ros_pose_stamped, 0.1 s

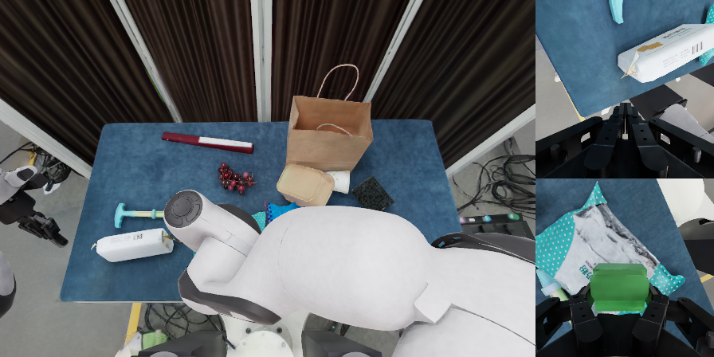R 326 114 84, -2 -1 -100, -87 49 1, 59. L 332 505 150, -42 -38 -82, -11 -88 46, 1. Camera 182 -27 874, 40 1 -91, 0 -100 -1
right_pose: {position: {x: 0.3256, y: 0.1142, z: 0.0841}, orientation: {x: 0.503, y: -0.864, z: 0.001, w: 0.012}}
right_gripper: {position: 0.0593}
left_pose: {position: {x: 0.3325, y: 0.5054, z: 0.1505}, orientation: {x: 0.949, y: -0.103, z: -0.199, w: 0.220}}
left_gripper: {position: 0.0012}

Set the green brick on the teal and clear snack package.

right_pose: {position: {x: 0.3314, y: 0.1209, z: 0.0761}, orientation: {x: 0.499, y: -0.866, z: 0.000, w: 0.001}}
right_gripper: {position: 0.0195}
left_pose: {position: {x: 0.3323, y: 0.5053, z: 0.1502}, orientation: {x: 0.949, y: -0.103, z: -0.199, w: 0.220}}
left_gripper: {position: 0.0000}
